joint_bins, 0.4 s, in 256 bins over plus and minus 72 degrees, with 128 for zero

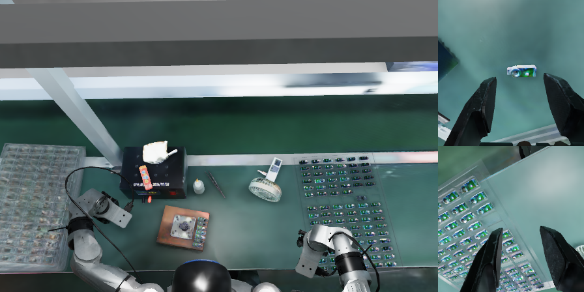R joints -85 -113 94 -13 -14 -58 55, 154 -280 109, -1 0 -100, 41 91 -1, 36. L joints -80 76 -102 45 -4 -46 -59, 274 329 29, 0 0 -100, -88 48 0, 46. Camera 37 -34 1119, 40 1 -92, -1 -100 -1

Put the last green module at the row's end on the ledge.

128 128 128 128 128 128 128 113 128 127 128 129 128 127 128 142
